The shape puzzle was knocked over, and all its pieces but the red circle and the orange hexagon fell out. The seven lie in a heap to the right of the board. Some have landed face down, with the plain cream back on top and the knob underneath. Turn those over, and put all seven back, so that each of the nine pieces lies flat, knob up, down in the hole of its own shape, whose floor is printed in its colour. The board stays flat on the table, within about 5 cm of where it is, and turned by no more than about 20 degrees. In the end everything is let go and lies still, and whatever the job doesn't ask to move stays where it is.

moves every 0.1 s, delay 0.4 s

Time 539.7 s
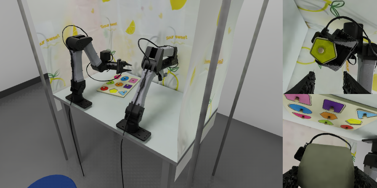C533 R507658565420552530476518405060 L484656574599506486510405529033

R486491510503502507490 L503504500
R486491509504501506490 L503504500
R489490509504501505490 L503504499
R492489507505501504490 L501502499
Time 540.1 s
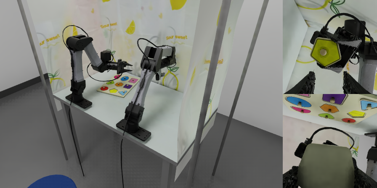C533 R503657566418548530474515405060 L485656573599506486510405529033

R494490506505501504490
R495490505505501504490 L499502499
R495490505505501503490 L499503499
R495490505505501503490 L499503498
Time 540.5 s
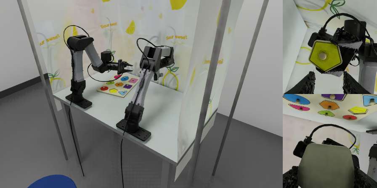C533 R501657567416546530473513404060 L486656573599505487509405530033

R496490504504501502490 L499504498
R497490503504500502490 L499503498
R498491501503500501490 L499503498
R499492500 L499502499
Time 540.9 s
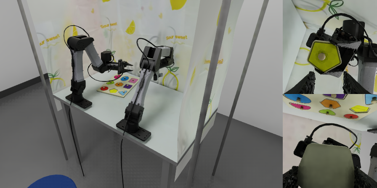C533 R500657568416545530472513405060 L486656574599505488508405529033

R500494499
R500495499
R500495499
R500497499
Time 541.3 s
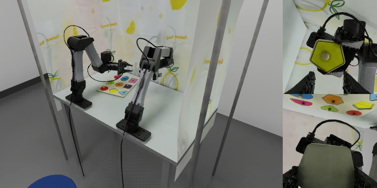C533 R499656569415542532471514405060 L486656573599505488509405530033

hold
hold
hold
L507501499505500498500
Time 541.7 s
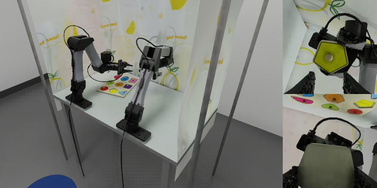C533 R499655569415542532471515405060 L486656573599505488509405530033

L515501498510500495500
L521499497515501492500
L524493499519500489500
L518485504518498489500
L516480507516497490500
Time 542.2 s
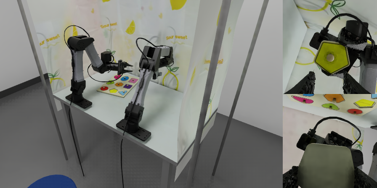C533 R499655569415542532472516405060 L486657573599505487509405530033

L513479506512497492500
L514482506509498494500
L514486505507498495500
L513487505506498495500
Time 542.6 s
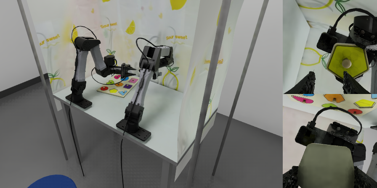C533 R499655569415542532472516405060 L492661570599504485507403522033

L513490504505498496500
L513489504505499496500
L513487505505499496500
L512488505505498496500
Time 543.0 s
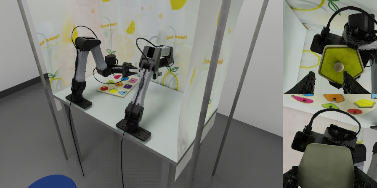C533 R499655569415542532472516405060 L494659570599501486504402517033

L513488504505498496500
L512488504505498496500
L511488505505499496500
R498500501 L509488505505499496500
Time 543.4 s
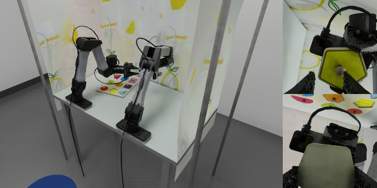C533 R499655569415542532472516405060 L496659569599501486504401517033

R497500501 L509488505505499496500
R497500501 L509488505505499496500
R497500501 L509488505505499496500
R497500500 L508488504504499497500
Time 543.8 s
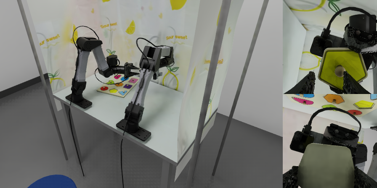C533 R500655569416542533471516405060 L497659569599501486504401517033

R496501499 L506489503504499497500
R494501499 L504491502503499497500
L498498501
L498499501
L498499501
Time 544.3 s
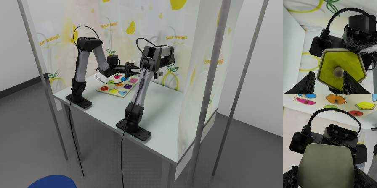C533 R500654569416543533471517406060 L499658570599500487502401514033

L498499501
L498499501
L498499501
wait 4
L499501498
L499501498
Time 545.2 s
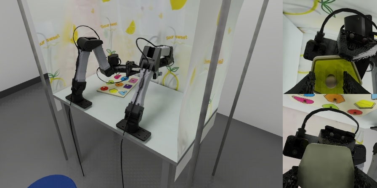C533 R499655569415542532472516405060 L500657570599499487500401512033

L499502499
L499502499499501501466
L499502499499501501466
L499502498499501501486
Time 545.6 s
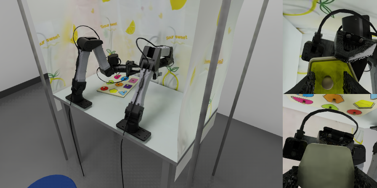C533 R499655569415542532472516405060 L500656570599498488499401512033

L500501498499501501491
L500501498499501501491
L500501498499501501491
R501501500500500499522
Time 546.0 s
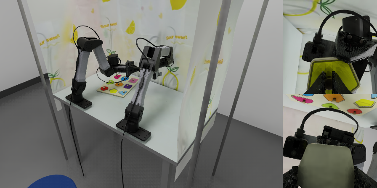C533 R499655569415542532472516405060 L500656571599498488500401512009

R501501500500500499522
R501500500500500499519
R504500500
R507500500
R507500500
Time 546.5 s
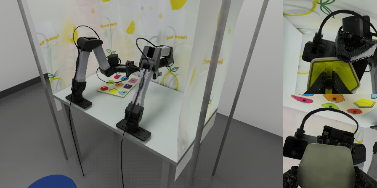C533 R499655569415542532472516405070 L500656571599498488500401512009

R511499498 L491501502
R514498497 L482502505
R520496495 L474505505499498509491
R524496495 L470507506499495516491
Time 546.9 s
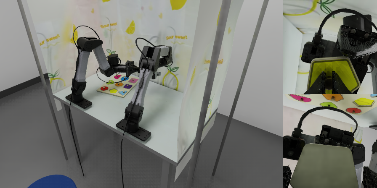C533 R497655569415542531473516405080 L500656571599498488500401512009

R524501486504499493500 L472509501499495522491
R520507476505497488500 L473520498498495526491
R517509467506496484500 L473537497495494531491
R517501465510495479500 L472545498493493534491
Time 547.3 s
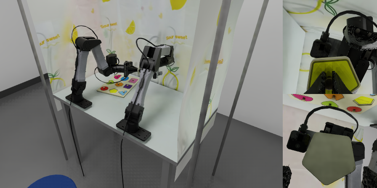C533 R501652568415541533472518406080 L495657571599502488504401514009

R520495469516494475500 L471543499494492535491
R524497473518493472500 L471536501496491533491
R525503475517492471500 L471530501497491532491
R527507476516491471500 L470529499498492532491
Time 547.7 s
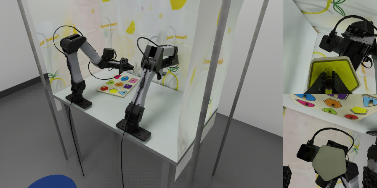C533 R506653562418546535473524407080 L488655569597520490522403513009

R527507476516490470500 L469528499498492532491
R528506476516490470500 L469527496498494532491
R528504476515489469506 L468526495498494532491
R529503476514489469506 L467524495498494532491
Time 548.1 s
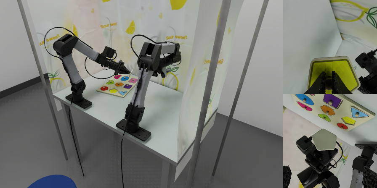C533 R510649551428557539484541410080 L480664568588547496547414520009

R529504476513488468505 L466522495499494532491
R530505475512488469500 L466521495499493532491
R530505475511487468500 L465522495499493532491
R531504476510487468500 L464524496498493533491
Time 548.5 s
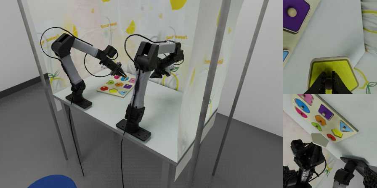C533 R516648542439567542502554416084 L473670566572570498568431525009

R531503476509486468500 L463526496497492534491
R532502476508486468500 L463526496496491534491
R532502475507486468506 L463525495497491533491
R532502474506485467506 L464524496497491533491
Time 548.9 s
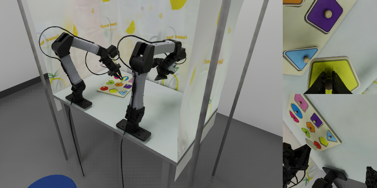C533 R521647533452576544522560423087 L466674564552585500582450528009

R533502475505485467500 L467523497498492529491
R533501475504484467500 L470523499498493525491
R534501475502484467500 L474521500499494519491
R535500474501484467500 L478520502500496514491
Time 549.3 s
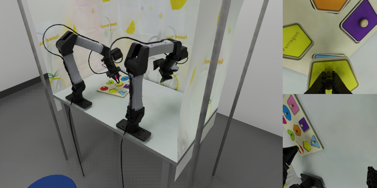C533 R526645524466582546544557431091 L460680562528596500591473533009

R535500474500484467500 L481520501500497511491
R535499474499484467500 L482522501499498509491
R530500483499488474500 L484520501499498509491
R530500485498489475500 L486518502500498508491
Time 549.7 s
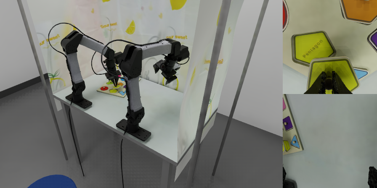C533 R531644514481587546565546440092 L455685561512599499592489537009

R529500486498489477500 L488516502500498507491
R530499485497490477500 L487516502500498507491
R527498489498493480500 L487515502500498507491
R525498491498493482500 L487513501500498507491
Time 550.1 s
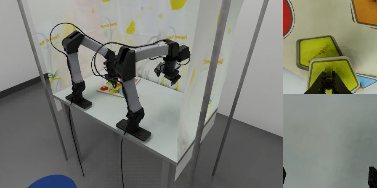C533 R535643506494589545580531449092 L454688561510600499592492538009

R524499492498494483500 L486512501500498507491
R525499492498495484500 L486511501500498508491
R525499492498496484500 L486511501499498508491
R524498492498496484500 L488509501499499507491
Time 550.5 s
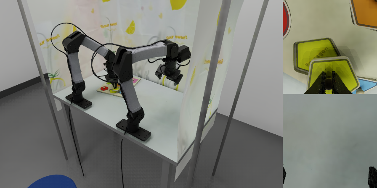C533 R538643502502590544587520456092 L454690561510599499592491538009

R524498492498496484500 L490506500499499505491
R523497494498496485500 L492502499500499503491
R522498496498497487500 L494501499
R521498498498498489500 L494501498
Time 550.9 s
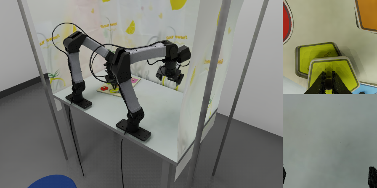C533 R540643499507590543591513460092 L453692562507600499592494538009

R520499499499500490500 L494501498
R520499499499500491500 L494501498
R520499499499501491500 L494501498
R520498499499501491500 L495501498
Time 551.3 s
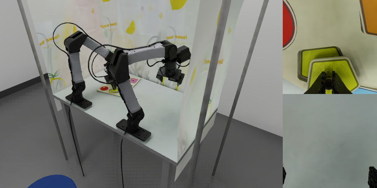C533 R541643498510590543593508463092 L452692562506600499592495538009

R518499500499501492500 L495501498
R514499501500500494500 L496501498
R509500501500500496500 L496501498
R505500501 L497501498
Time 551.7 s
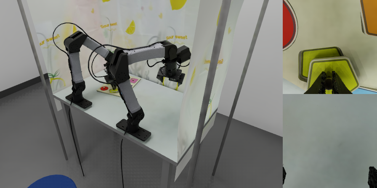C533 R542643497512590542593505463092 L452692562505600500592495538009

L497501498
L498501498
L498501498
L498501498
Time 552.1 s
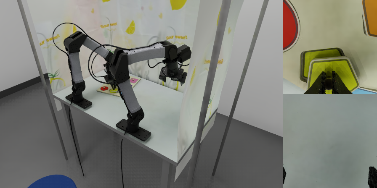C533 R546642497518589542593499463092 L451692562505600500592495539009

L498500498
L498501498
L498500498
L499500499
L499500499
L507497503
L508497503
L508497503
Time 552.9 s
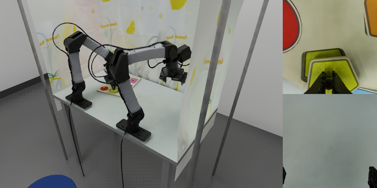C533 R546642497518589542593498463092 L450693561503600500592497539009

L506499504
L504501505
L502501507502500498491
L501501508503501499491
L500501509503501499491
L499501510503501499491
L498500512503501499491
L499499511503502499491
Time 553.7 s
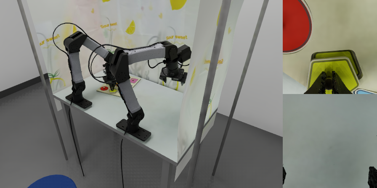C533 R546643497518589542593499463093 L448693561502600498592499540009

L501499508503503499491
L502499506502503498491
L503499505502503498491
L503499505502503498491
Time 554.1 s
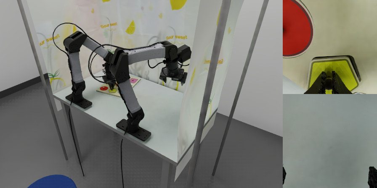C533 R546643497518589542593499463093 L447693563502600499591499542009

L504499504502503499491
L504499504502502499491
L503499504502502499491
L504499504502501498491
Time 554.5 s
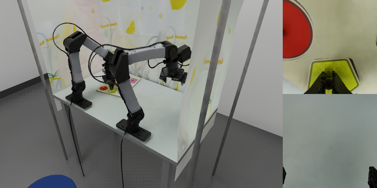C533 R546643497518589542593499463093 L447693563501600499591499541009

L504499504
L504499504
L503499504
L503499503
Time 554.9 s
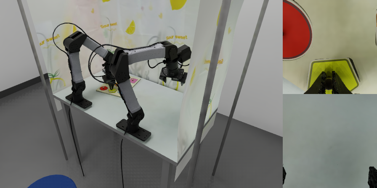C533 R546643497518589542593499463093 L447693563501600499592499540009

L503500503
L503500502
L503500502
L502500502
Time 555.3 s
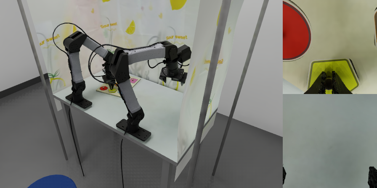C533 R546643497518589542593499463093 L447693564501600499592499539009

L502500501
hold
hold
hold
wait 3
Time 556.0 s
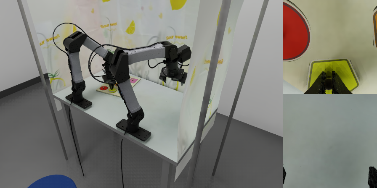C533 R546643497518589542593499463093 L447693564502600500592498539009

hold
L500500499500500500514
L500499499500500500511
L499499499500500501509
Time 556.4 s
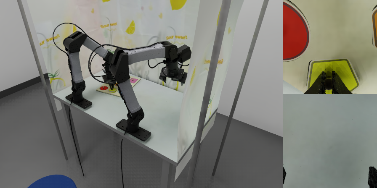C533 R546643497518589542593499463093 L447693564502600500592498539009

L498499498
L498499498
L497499498
L497498498499500501514
L497497498499500501514
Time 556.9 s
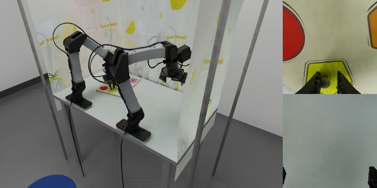C533 R546643497518589542593499463093 L448693565504600501592496539020

L498488498499500501508
L498479497
L500464500503504501511
L502452503507508501511
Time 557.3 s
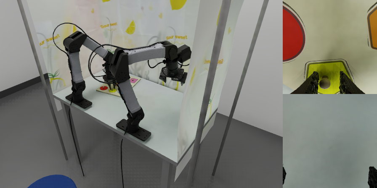C533 R546642497518589542593499463093 L448693565504600502592496539029

L504446507510514502523
L504445508512518504518
L503446511513521506527
L502447513514522507518
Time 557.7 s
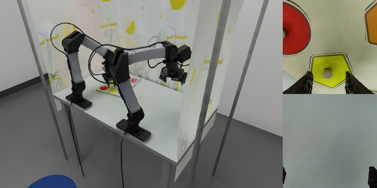C533 R546642497518589542593499463093 L448688565503600503592496539040

L502447514515523507525
L503446515516523507516
L504445515516523507509
L504445516516523507500
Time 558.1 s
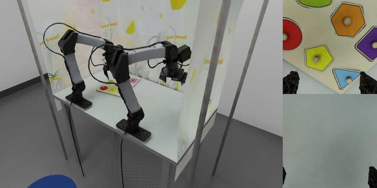C533 R546642497518589542593499463093 L452671569505599515597492524073

L503450515515521506500
L503456513514520506500
L501472508509514506500
L501483504506510504500
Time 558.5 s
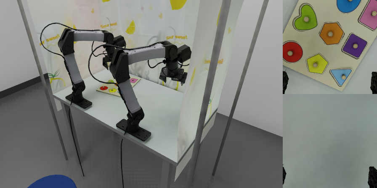C533 R546642497518589542593499463093 L455655574506595529600493503093

L500491502503506503500
L501494501502504502500
L502494501502503501500
L503494501503503500500
